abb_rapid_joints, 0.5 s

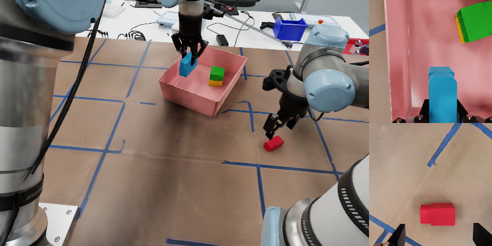R joints 81 -91 135 -135 -90 -43, 391 -304 75, 0 0 -100, 56 -83 0, 82. L joints -110 -126 -71 -73 90 3, 636 2 152, 0 0 -100, -39 -92 0, 30. Camera -88 -40 611, 67 5 -74, 9 -100 2
T_ROB_R: MoveAbsJ [80.6,-91.1,135.2,-135.0,-90.2,-43.3], vmax, fine, tool0;
T_ROB_R: g_MoveTo 82.3;
T_ROB_L: MoveAbsJ [-110.0,-125.8,-71.3,-72.7,90.1,2.8], vmax, fine, tool0;
T_ROB_L: g_MoveTo 30.5;

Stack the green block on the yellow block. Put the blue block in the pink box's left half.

T_ROB_R: MoveAbsJ [80.4,-89.3,136.2,-137.8,-90.2,-43.4], vmax, fine, tool0;
T_ROB_R: g_MoveTo 82.1;
T_ROB_L: MoveAbsJ [-110.1,-127.2,-73.4,-69.1,90.2,2.8], vmax, fine, tool0;
T_ROB_L: g_MoveTo 0.5;
